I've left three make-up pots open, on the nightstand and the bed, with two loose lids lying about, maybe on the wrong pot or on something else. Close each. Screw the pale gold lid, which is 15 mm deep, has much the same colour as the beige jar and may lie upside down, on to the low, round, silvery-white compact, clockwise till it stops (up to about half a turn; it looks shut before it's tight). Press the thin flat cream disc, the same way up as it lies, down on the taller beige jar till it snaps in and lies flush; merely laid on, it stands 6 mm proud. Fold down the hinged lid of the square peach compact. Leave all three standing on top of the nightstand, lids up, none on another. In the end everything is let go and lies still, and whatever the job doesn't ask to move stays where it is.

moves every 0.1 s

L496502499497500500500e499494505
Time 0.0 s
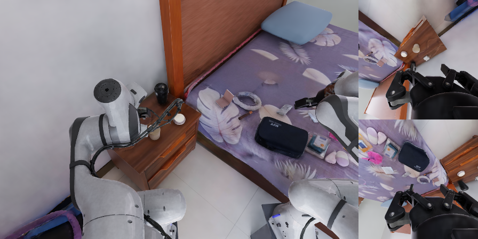C552 R632669398497588547400500493089e628625248 L453671385498589546400501494089e477625238

L487507496489500500500e497481518
L473513491479500499500e494463538
L457516488469501499500e491448559
L446516487464501499500e488440575
L444514489464500499500e486442582
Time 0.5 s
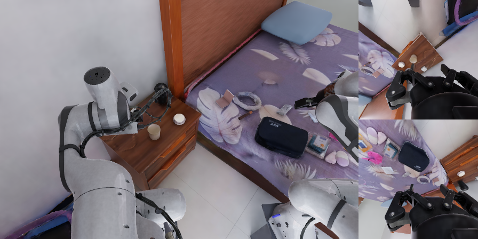C552 R632669398497588547400500493089e628625248 L444677379500598521400501493089e475616248

L454510493471500499500e488454572
L470504499481500500500e491470552
L482499500489501500500
L490495499494501501500
L493493496497501501500
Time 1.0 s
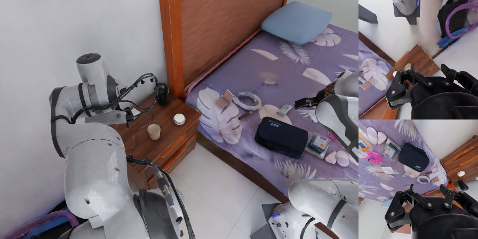C552 R632669398497588547400500493089e628625248 L436681379501600501400501492089e473606264

L494493495
L495494495
L496495496
L497497498
L499499499
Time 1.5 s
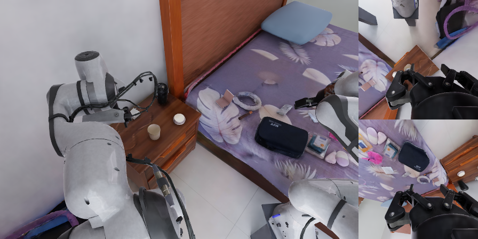C552 R632669398497588547400500493089e628625248 L434679378500600500400500493089e473606264

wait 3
R499499501e501499501
R497496504e502495505
R494492509499499500500e505488512
R490487517498498500500e508480520
R484481526496497500500e510470532
R479478535495497500500e512461544
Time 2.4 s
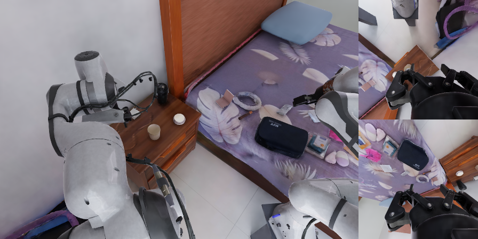C552 R630666401496588547400500490089e630622252 L434679378500600500400500493089e473606264

R472476543493496500500e511455556
R465476550492496500500e510451567
R457478556490495499500e506450577
R449481562489494499500e502452587
R439485566489493499500e495456595
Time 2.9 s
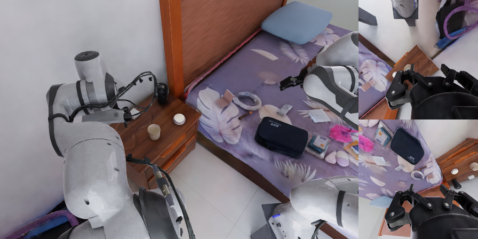C552 R616658418493591541402501482089e633608272 L434679378500600500400500493089e473606264

R429490570488493499500e488461603
R418497571488493498500e479469608
R407505570488492498500e471478612
R396513568488492498500e461489613
R387523563488491497500e452500612
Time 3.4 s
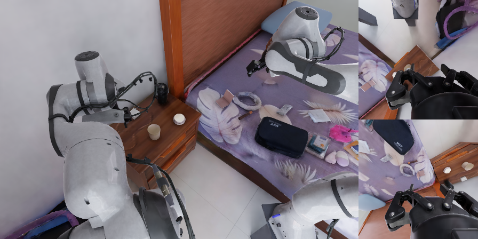C552 R584660441492595531404501470089e627599306 L434679378500600500400500493089e473606264

R380532556488491497500e443511608
R374542547488491497500e436523603
R410531533491494498500e452522575
R408536526492494498500e448530568
R404542518492494497500e442538562
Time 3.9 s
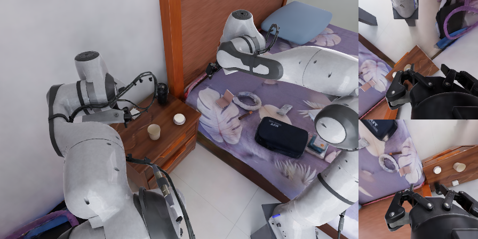C552 R544676453492598520409501458089e609605335 L434679378500600500400500493089e473606264

R389553508491492497500e434549560
R379566499491492497500e426559557
R412551500493495497500e444549543
R416555495493495497500e444554536
R419556487493495497500e445559530
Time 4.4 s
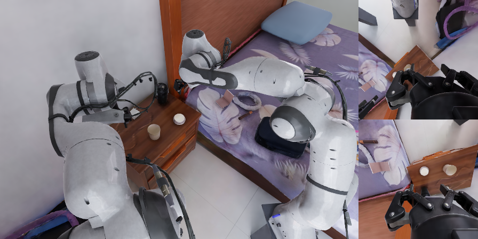C552 R507699450494599511414501448089e588620351 L434679378500600500400500493089e473606264

R413563476493494497500e443566525
R411570467494494497500e442572519
R416572462494494497500e445574513
R427568461494495497500e451573509
R439560464495496497500e459569505
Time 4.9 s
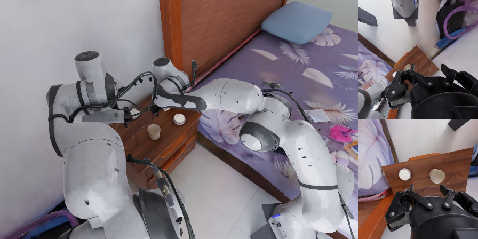C552 R478726435498600504420501440089e570641355 L434679378500600500400500493089e473606264

R451550468495497498500e467562503
R462539473496498498500e475553501
R472528480496499499500e482543500
R481516487e488531501
R489505494e493520501
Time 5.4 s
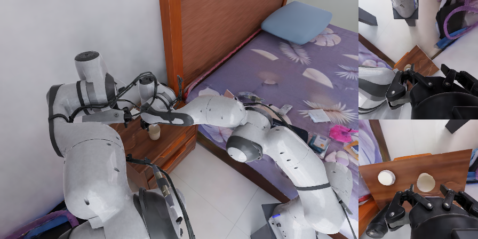C552 R466742425500600501423501436089e562656355 L434679377500600500400500493089e473606264

R494498498
R497495499
R498495499
R499496499
R500497499
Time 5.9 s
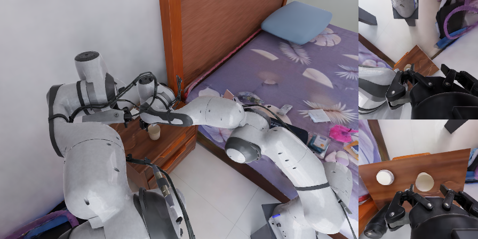C552 R465741425500600500423500436089e561658355 L434679378500600500400500493089e473606264

R500498500
hold
hold
hold
hold
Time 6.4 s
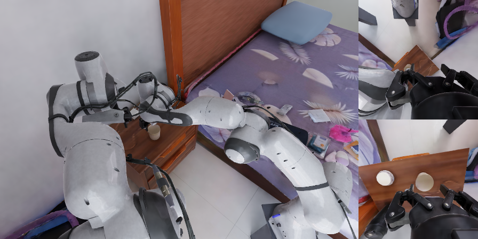C552 R464741425500600499422500437089e561659355 L434679378500600500400500493089e473606264

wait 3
R499508502
R499514504
R498515504
R498516504
R498515503
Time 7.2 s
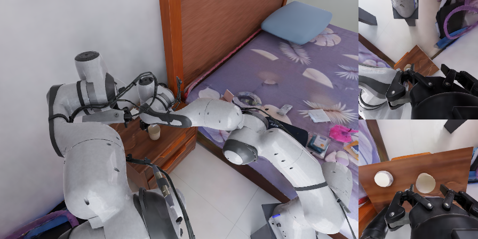C552 R465745425501600499422500437089e560662356 L434679378500600500400500493089e473606264

R498513503
R498511503
R497510503
R497510504
R496508504
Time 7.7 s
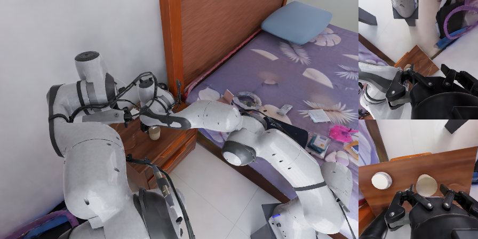C552 R465749425502600498422501437089e560665356 L434679378500600500400500493089e473606264

R496507504
R495506504
R495505504
R495503505502500503500
R495502505502500503500
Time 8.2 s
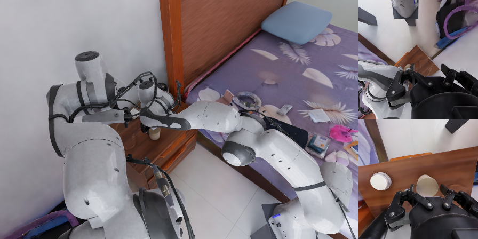C552 R465751425502600498422501437089e560666356 L434679378500600500400500493089e473606264

R495502504
R496502504
R498503502
R500502501
hold
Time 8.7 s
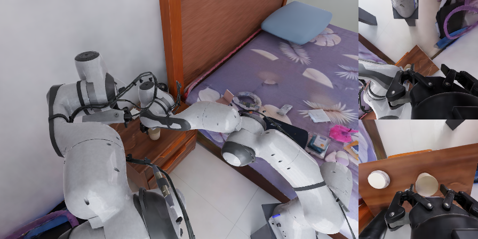C552 R464752426500600500422500437089e560666356 L434679378500600500400500493089e473606264

hold
R502498499
R502497499
R502496499
R501496499
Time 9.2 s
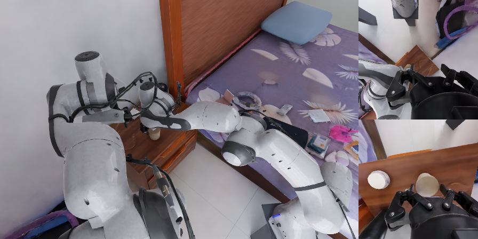C552 R464752427500600500422500438089e560665356 L434679378500600500400500493089e473606264

R501497499
hold
hold
hold
hold
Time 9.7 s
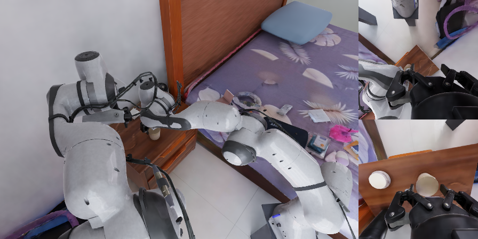C552 R464751426500600500422500438089e560664356 L434679378500600500400500493089e473606264

hold
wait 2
R500500500499500500460
R500500500499500500460
R500500500499499500460
R500500500500499500460
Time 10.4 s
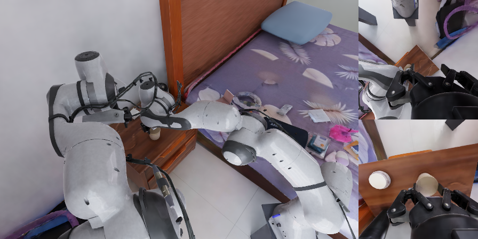C552 R464751426500600500422500438073e560664356 L434679378500600500400500493089e473606264

R499500499500499499460
R499500499500499499460
R499476499500499499460
R499452501
R499447501
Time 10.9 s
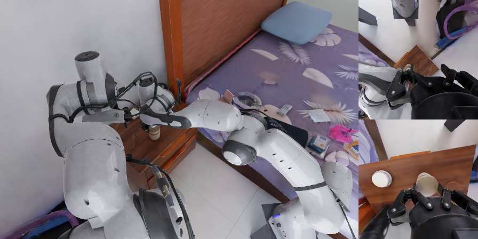C552 R464745426500600499422500438073e560664356 L434679378500600500400500493089e473606264

R500451501
R502470500
R502487500
R502499500
R502503500
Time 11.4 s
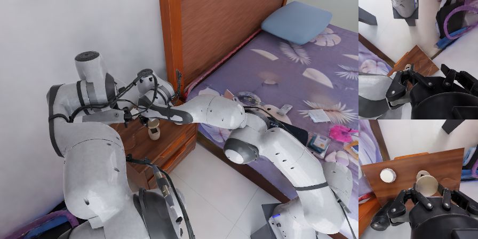C552 R464734426500600499422499438073e561660356 L434679378500600500400500493089e473606264

R502502500
R501502501
R501502501
R501502501
R500502501
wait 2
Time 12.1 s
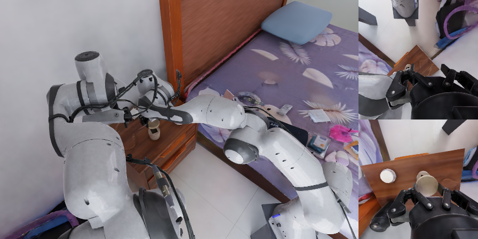C552 R464735426500600499422500437073e561661356 L434679378500600500400500493089e473606264

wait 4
R501501501500501500490e501499501
R506504499496502500490e503498503
R512508495491504500490e506497506
R520512490484507501490e509496511
R526515484477510502490e514494515
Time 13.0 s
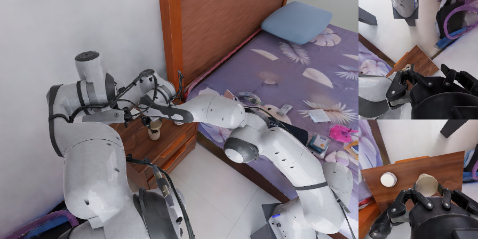C552 R468737425502600492420497440073e562661357 L434679378500600500400500493089e473606264

R531515478471512503490e518491518
R533511472467513505490e521489521
R532504466463514507490e524486522
R531494461459515509490e527484523
R528480459456515511490e531482523
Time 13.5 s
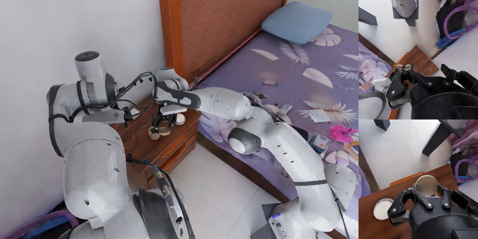C552 R480743416492588453413471461073e569661365 L434679378500600500400500493089e473606264

R525465460454516514490e534479523
R522451465454516517490e536477523
R519437473454517520490e538475521
R518425483455517523490e540475520
R518415494456518526490e541475518
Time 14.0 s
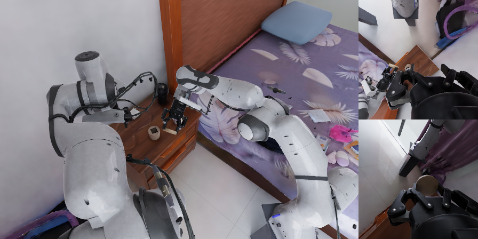C552 R488726407463544418420440504073e581659375 L434679378500600500400500493089e473606264

R521408506458518528490e541475516
R525405517461518530490e541475514
R530404527464519531490e540476511
R536406536467519532490e539476509
R541410541471519532490e538476507
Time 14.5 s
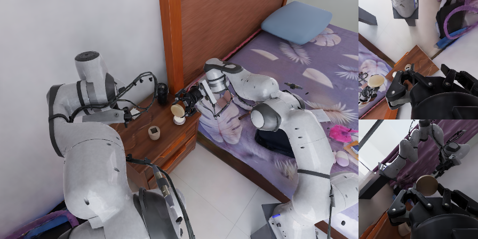C552 R499694418440485421454426549073e595655381 L434679378500600500400500493089e473606264

R546417544475519531490e535477505
R548425544478519529490e533478503
R548434541481518526490e529478501
R546444536484516523490e525480499
R540454530487514519490e521481498
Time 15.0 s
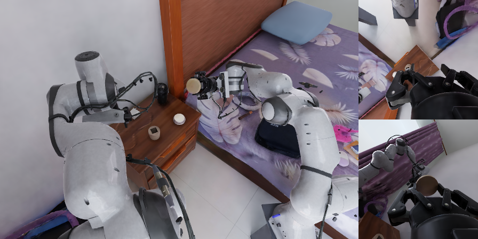C552 R517670435439447441492430571073e606653384 L434679378500600500400500493089e473606264

R532464523490511515490e516483497
R521473514492508510490e511484496
R511481507494506506490e507485496
R504487503495504503490
R501489501496503502490
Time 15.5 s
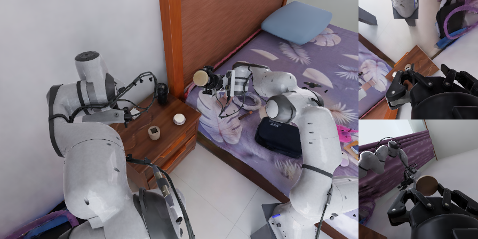C552 R524664439442438447504433574073e609652384 L434679378500600500400500493089e473606264

R501490501496503501490
R501491501496503501490
R502491502496503501490
R501493501497502500490
R501496500497502500490
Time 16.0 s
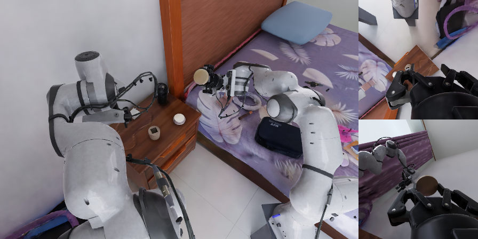C552 R524662439442436450506435576073e610650383 L434679378500600500400500493089e473606264

hold
R499501501
R498502502
R497502502
R497502502
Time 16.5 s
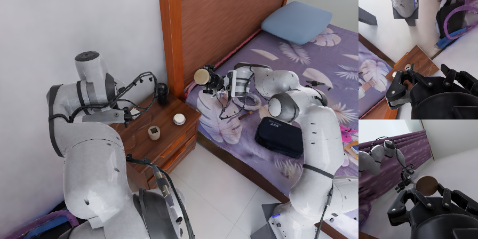C552 R525661439442435452507437577073e610648383 L434679378500600500400500493089e473606264

R497501502
R498501502
R499501502
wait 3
L500500503e499499503
L501502512e498495511
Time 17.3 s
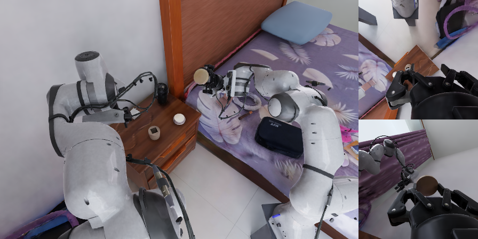C552 R524661439441435452507436577073e610648383 L434679378500600500400500493089e472605265

L504504527500501502500e495490525
L507509545499501503500e493484543
L512516564498502503500e491478563
L518524580497503503500e491476583
R500502500 L525534594497503503500e493478599
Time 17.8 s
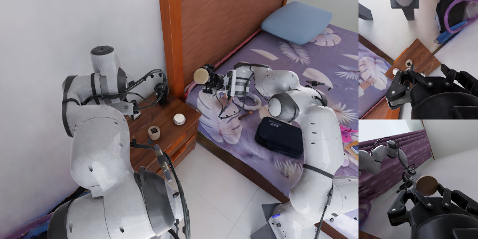C552 R524661439441435452507436577073e610648383 L440683394496600502400496496089e471602277

L534546602497504503500e496484612
L544558606497504502500e499493620
L554570606497505501500e503504624
L538555577497503500500e503507594
L544562573497503499500e506516592
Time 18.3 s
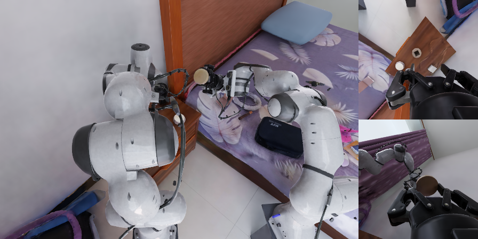C552 R524662440441435452507436577073e610649383 L459703426492600501400492503089e472600312

L551569570498504498500e509525590
L565580571499504497500e514533593
L575591565499504496500e518542594
L575596556498503496500e520548589
L567592545498502495500e520550578
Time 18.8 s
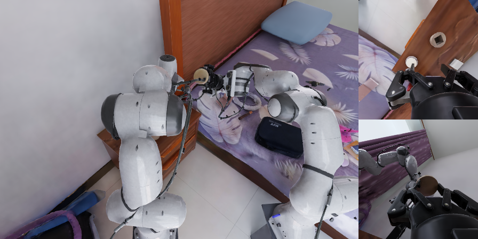C552 R524662440441435452507436577073e610649383 L486731446495600501401495509089e477609339

L556580536498502495500e517547564
L542563527499501496500e513540549
L526543521499500497500e508530534
L511524515e503519520
L501511512
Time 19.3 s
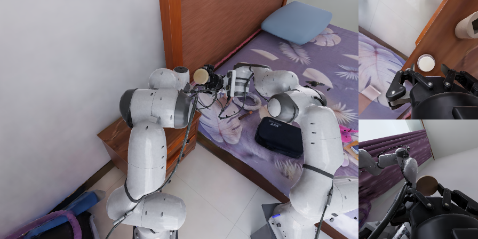C552 R524662440441435452507436577073e610649383 L501751452498600500401498512089e482620354

L497504509
L496503506
L495504504
L495505503
L495506502
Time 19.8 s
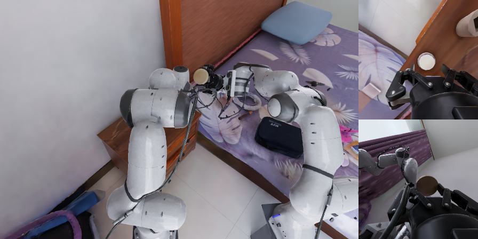C552 R524662440441435452507436577073e610649383 L501750453499600500401499511089e482621355

L495505502
L497504502
hold
hold
L501499499
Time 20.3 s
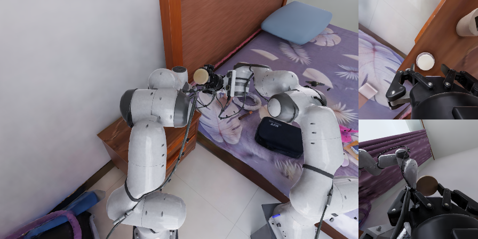C552 R524662440441435452507436577073e610649383 L500752454500600500400500510089e482622356

L501498499
L501498498
L501499498
L501499498
L501499498
L500499498
L500499498
L499499498
L499505499
L499510500
L499514500
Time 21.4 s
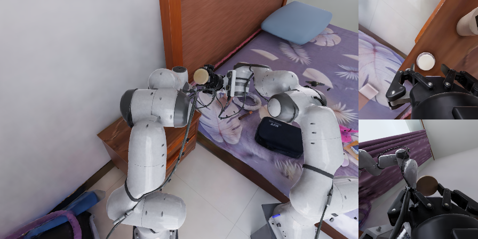C552 R524662439441435452507436577073e610649383 L501752454500600500401500511089e482622356

L499514501
L499514502
L500513504
L500513506
L500514507
